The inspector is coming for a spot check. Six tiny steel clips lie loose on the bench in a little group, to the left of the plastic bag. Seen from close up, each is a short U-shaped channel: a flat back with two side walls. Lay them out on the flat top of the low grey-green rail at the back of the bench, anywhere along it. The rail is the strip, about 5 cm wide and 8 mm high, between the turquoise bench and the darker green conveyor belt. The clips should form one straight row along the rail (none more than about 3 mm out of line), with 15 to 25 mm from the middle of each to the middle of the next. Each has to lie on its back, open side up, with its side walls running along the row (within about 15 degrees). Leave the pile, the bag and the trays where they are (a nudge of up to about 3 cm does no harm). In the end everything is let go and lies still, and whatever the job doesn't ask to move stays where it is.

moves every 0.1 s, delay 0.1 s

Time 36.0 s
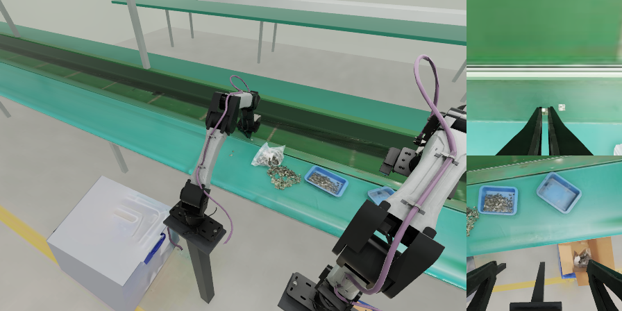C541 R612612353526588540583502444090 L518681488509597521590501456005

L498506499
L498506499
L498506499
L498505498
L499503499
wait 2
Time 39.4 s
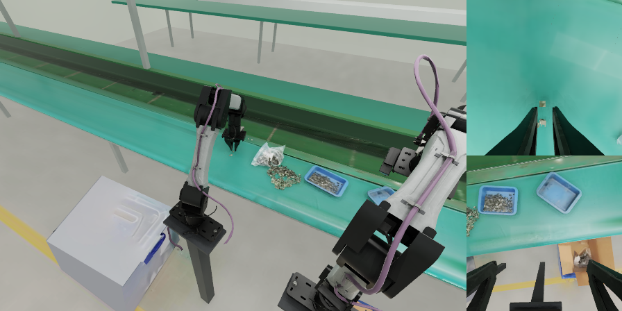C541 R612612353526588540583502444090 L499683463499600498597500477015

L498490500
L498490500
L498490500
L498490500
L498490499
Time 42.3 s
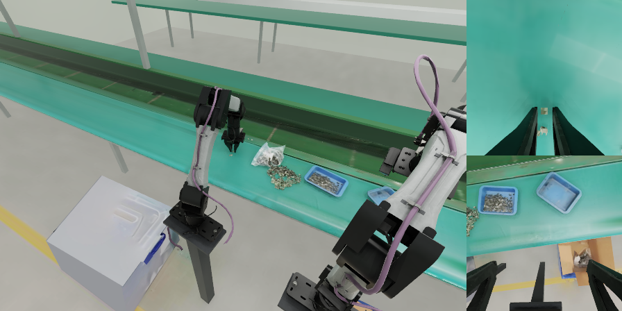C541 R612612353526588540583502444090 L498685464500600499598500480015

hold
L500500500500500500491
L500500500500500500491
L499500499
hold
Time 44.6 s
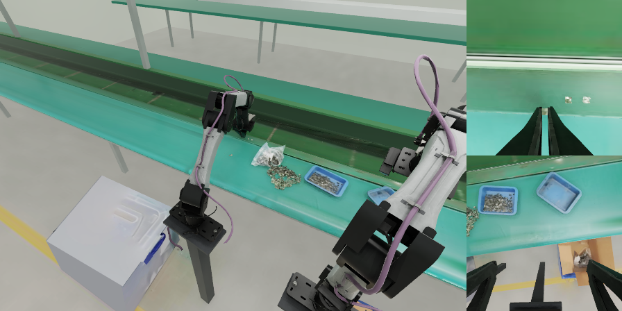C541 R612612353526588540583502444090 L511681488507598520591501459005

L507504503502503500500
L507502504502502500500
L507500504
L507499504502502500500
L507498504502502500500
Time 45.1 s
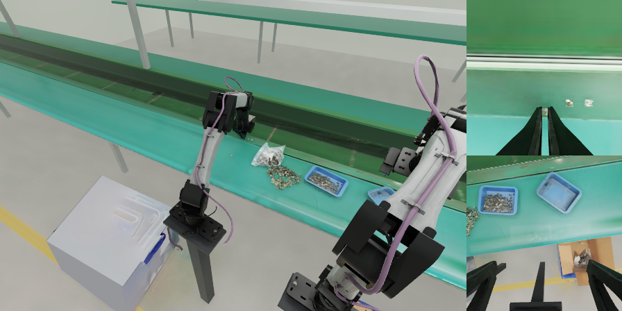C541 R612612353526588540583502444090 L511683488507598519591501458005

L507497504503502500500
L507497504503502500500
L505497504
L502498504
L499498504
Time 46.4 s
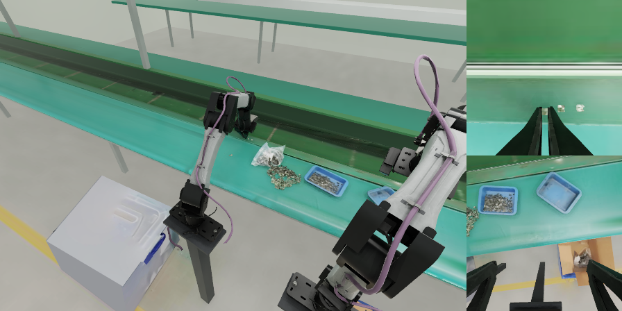C541 R612612353526588540583502444090 L513683489508597521590502456008

hold
hold
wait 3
L500487500501501500500
L500475501502501499500
L495471495502509502500
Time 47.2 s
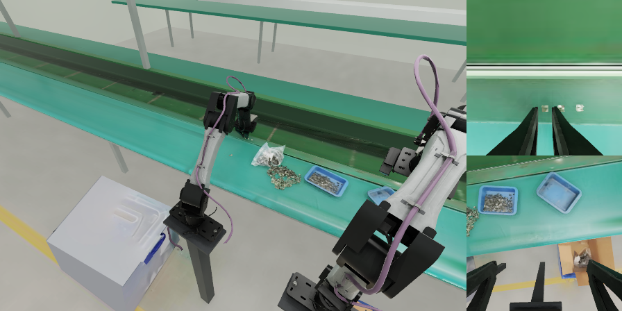C541 R612612353526588540583502444090 L513682489508597521590502456014

L489471488501516504500
L480477473499530508500
L472482462497541511500
L464489452494552513500
L462493448493559513500
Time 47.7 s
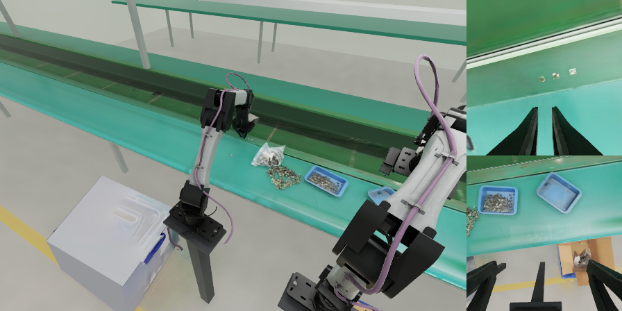C541 R612612353526588540583502444090 L509678481507598516573507432014

L463495446493561511500
L466496445492561509500
L473495455494552506500
L479496463495544504500
L487498476497529502500
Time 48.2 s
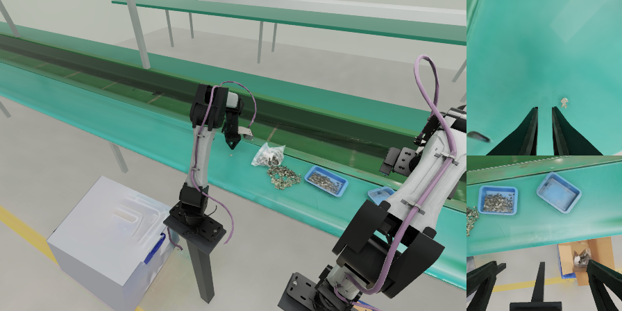C541 R612612353526588540583502444090 L496679462501600502513502401014

L492500485498518500500
L495501492499509500500
L496501493499504499500
L496502493
L496502492
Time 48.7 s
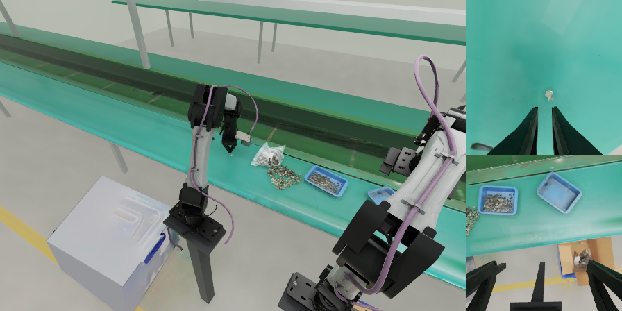C541 R612612353526588540583502444090 L494680459500600500493500400014

L496501493
L497500493
L497499493
L497499492
L497499492
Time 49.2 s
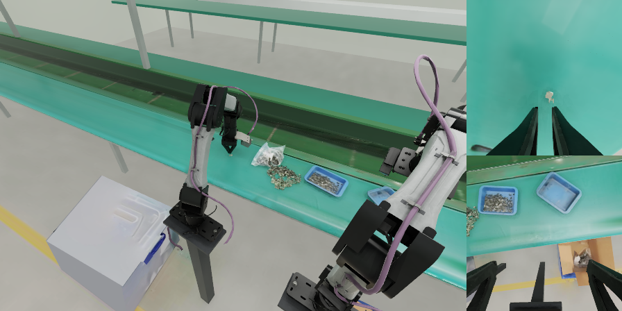C541 R612612353526588540583502444090 L494681458500600500492500400014

L497498493
L499496496
L501494498
L502495499
L501498498
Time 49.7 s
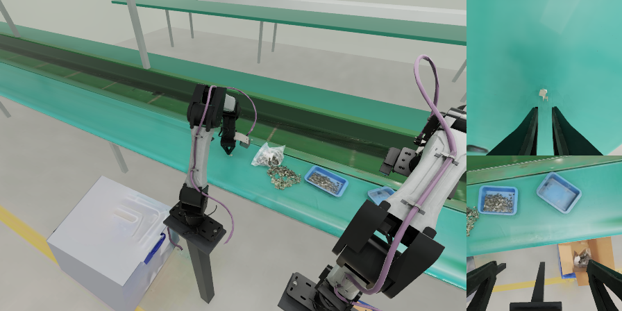C541 R612612353526588540583502444090 L493681457500600499493499400014

L501500498
hold
hold
hold
hold
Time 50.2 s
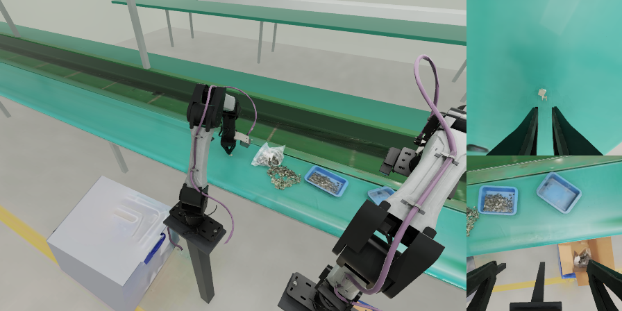C541 R612612353526588540583502444090 L493681457501600499493499400014

hold
L500504500
L500508501
L499510501
L500512502
L500514503
L500515503
L500515503
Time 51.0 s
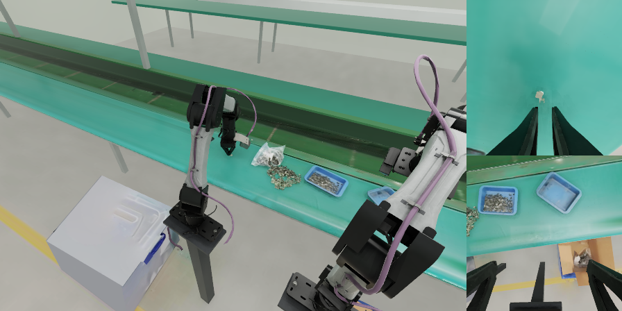C541 R612612353526588540583502444090 L493682456501600499493499400014

L500513503
L500512502
L500512502
L499512501
L499512501
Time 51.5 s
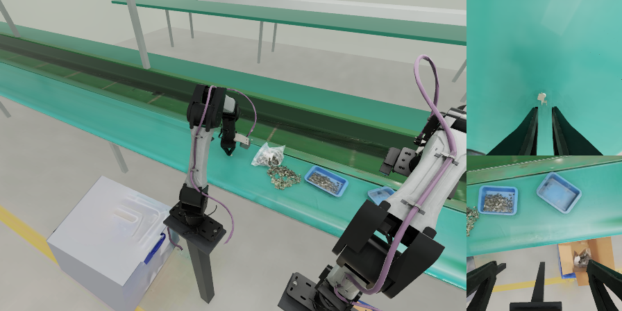C541 R612612353526588540583502444090 L493683457501600500493500400014

L499511500
L499507500
L500503500
hold
hold
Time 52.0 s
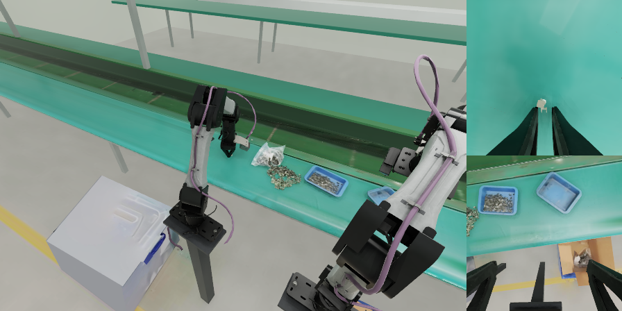C541 R612612353526588540583502444090 L493685457501600499493499400014

L500500501500501500492
L500500501500500500492
hold
hold
hold
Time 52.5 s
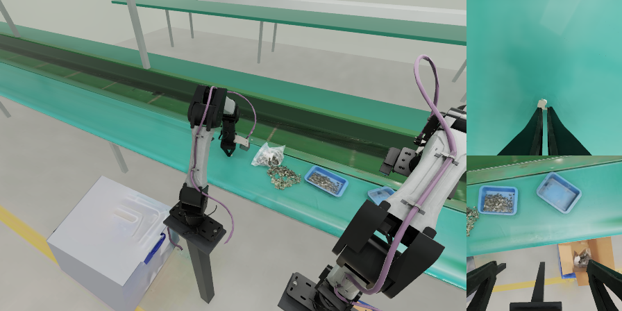C541 R612612353526588540583502444090 L493685457501600499493499400004

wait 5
L496498500
L493496500
L494484504502500500500
L496472507504501500500
L504467518506504500500
L510465527509507499500
L516472539511512499500
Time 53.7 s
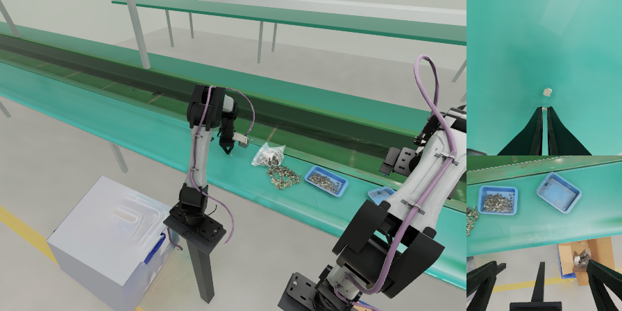C541 R612612353526588540583502444090 L492681460502600500493500400004

L521485544510515499500
L525498548509519500500
L528502550510521501500
L530501547511521501500
L530497545512521501500
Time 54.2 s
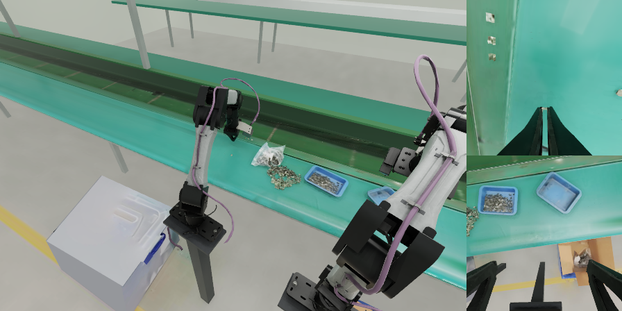C541 R612612353526588540583502444090 L499679480505599513477514404004

L524496536510518501500
L520498529508515502500
L513499516505510502500
L509500507503507502500
L506501501502504501500
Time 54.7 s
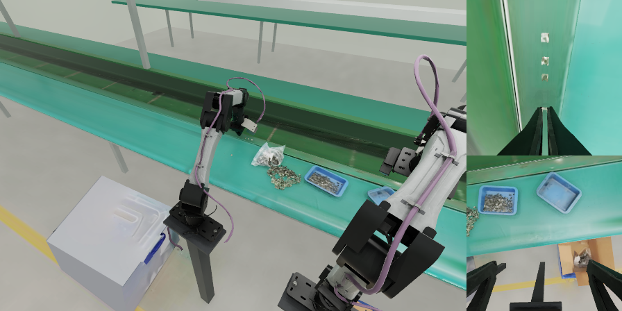C541 R612612353526588540583502444090 L505681492508598520460521411004

L505501501502503501500
L505502501502502501500
L505504501
L504505500
L504505500
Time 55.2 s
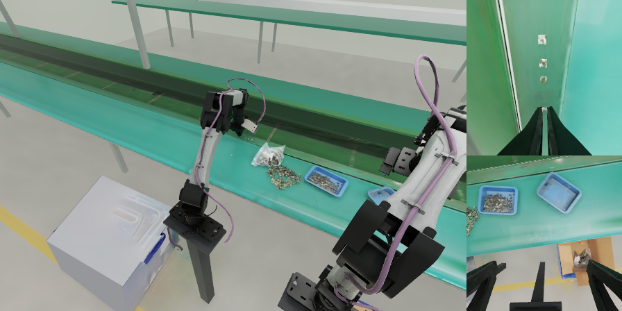C541 R612612353526588540583502444090 L506681492508598520459521411004

L504503500
L505501502
L505500502
L505500501
L505500501
L504500501
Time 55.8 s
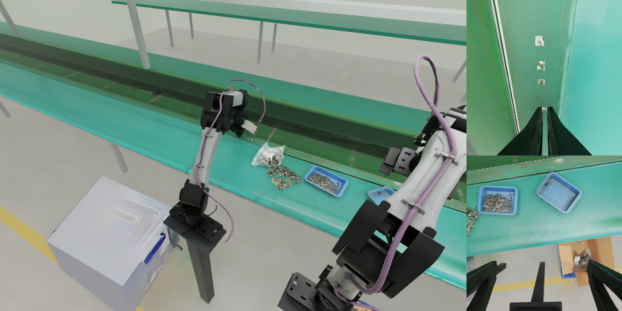C541 R612612353526588540583502444090 L506682492508598520459521411004

L502499501
L500498501
L499498501
L499498500
L499497500
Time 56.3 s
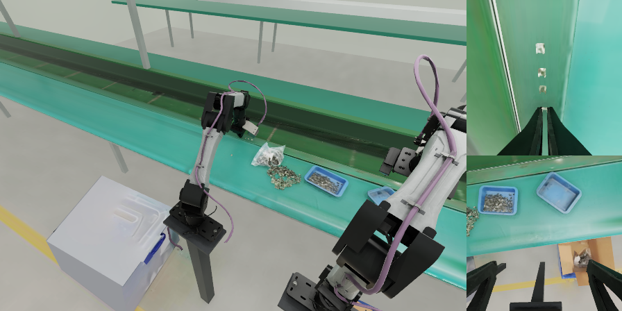C541 R612612353526588540583502444090 L507683492507598521457522412004

L499497500
L499497500
L499497500
L499497500
L499498500
L499498500
L499498500
L500498500
L500498500
L500498500
L500498500
L500498500
L500498500
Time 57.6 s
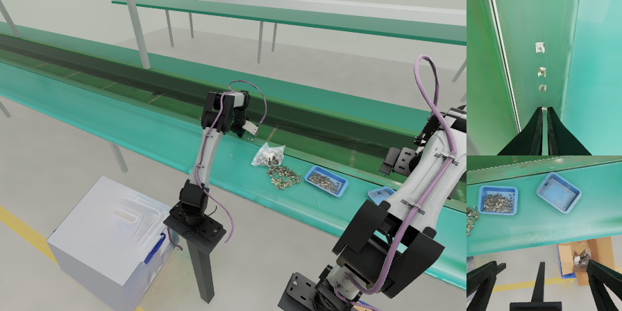C541 R612612353526588540583502444090 L507683492507598521457522412004

L500498500
L500498500500500500510
L501498500500501500510
L500498500499501500507
hold
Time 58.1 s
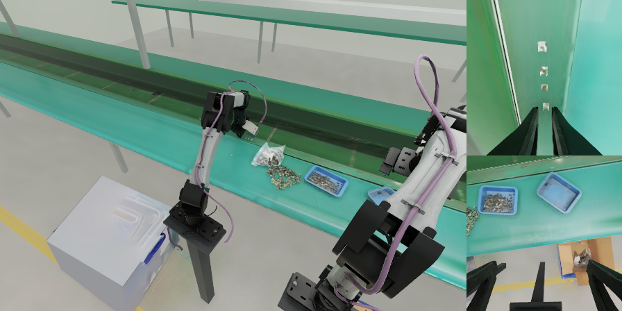C541 R612612353526588540583502444090 L507683492507597522457522412013

hold
L502499502
L503486503502500499500
L502472504504500498500
L500469496502499499500
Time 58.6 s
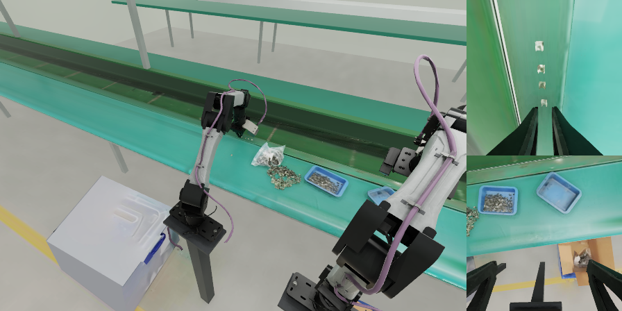C541 R612612353526588540583502444090 L507681492507598520457521412014

L497468488
L493476473497499500500
L489488460493498501500
L486500448489498503500
L484507441487498503500
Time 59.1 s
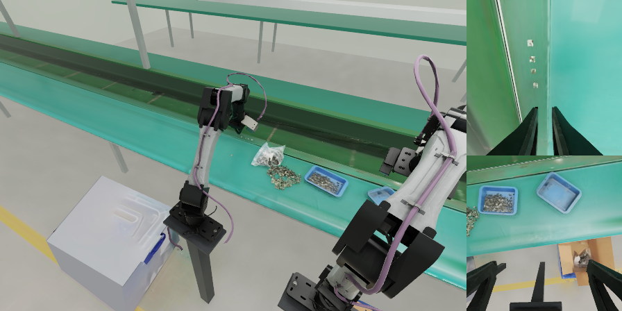C541 R612612353526588540583502444090 L504673485506598519456519412014

L484507440488497503500
L485504442489497503500
L488503453492497502500
L490504462493496502500
L491506476495496501500
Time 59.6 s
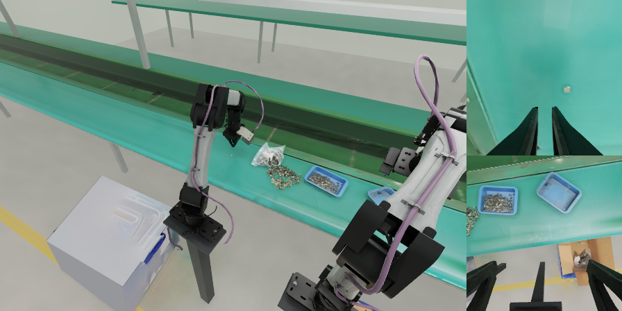C541 R612612353526588540583502444090 L498675463501600503457503410014

L493508487497496501500
L494508493498496500500
L495509496499497500500
L496508496499497500500
L497508497499497500500
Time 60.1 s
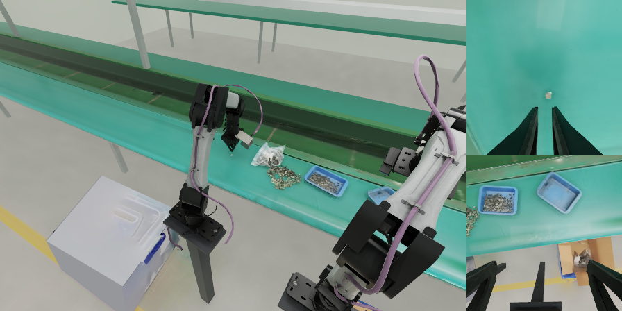C541 R612612353526588540583502444090 L497678458500600500458500409014

L497506497499497500500
L497506497498497500500
L496506496498497500500
L496506496498497500500
L496506496498497500500
L496506496498497500500
L497505496498498500500
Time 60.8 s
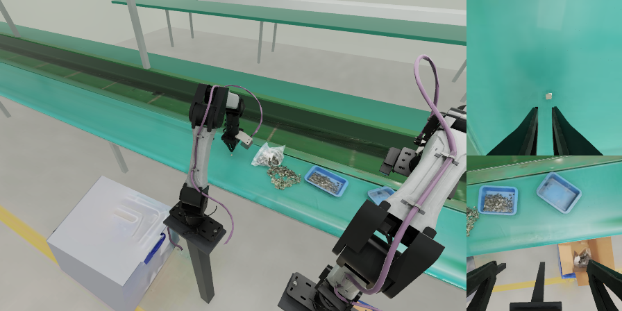C541 R612612353526588540583502444090 L497678458500600500458500409014

L499504497
L500503498
L501502499
hold
hold
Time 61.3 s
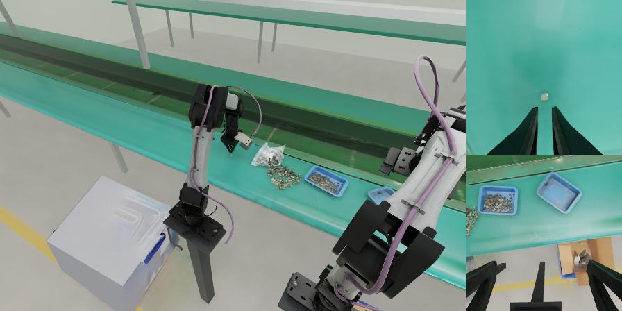C541 R612612353526588540583502444090 L496679457500600499460499408014

hold
L502505500
L502508500
L502511500
L502513498
L502514498
L502513499
L503511500
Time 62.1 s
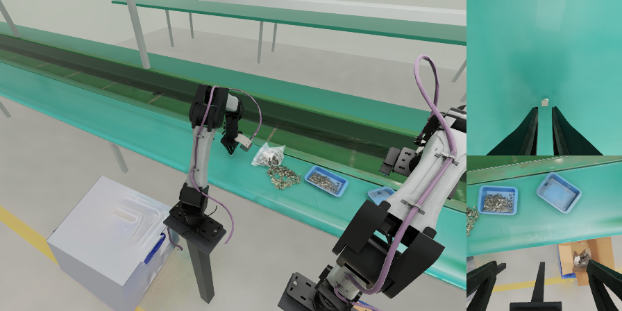C541 R612612353526588540583502444090 L496682457500600499460499408014

L503508500
L502506499
L502505498
L502504498
L502504498
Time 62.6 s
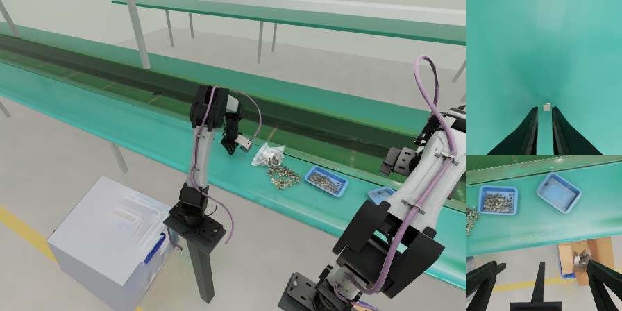C541 R612612353526588540583502444090 L496683458500600499460499408014

L502504498
L502503498
L501502499
hold
hold
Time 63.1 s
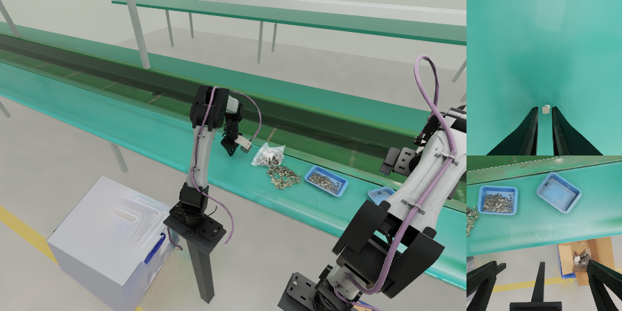C541 R612612353526588540583502444090 L496684458500600498460499408014

hold
hold
L500500499500500500492
L500500499500500500492
hold
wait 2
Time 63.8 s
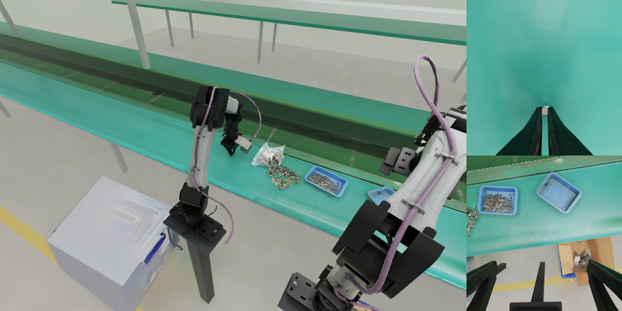C541 R612612353526588540583502444090 L496684457500600498460498408005

hold
L500499500500500500507
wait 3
L501487504502499500500
L502475507504498499500
L505470517506488498500
L508466528508478497500
L511471543510460495500
L511481550509446493500
L510496554506432490500
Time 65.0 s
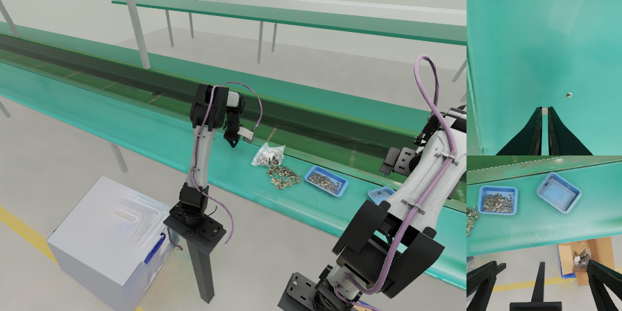C541 R612612353526588540583502444090 L499676467503600507483507402005

L509505555504424487500
L507505554504422485500
L504501553505422484500
L502499544505433485500
L501499537504444487500
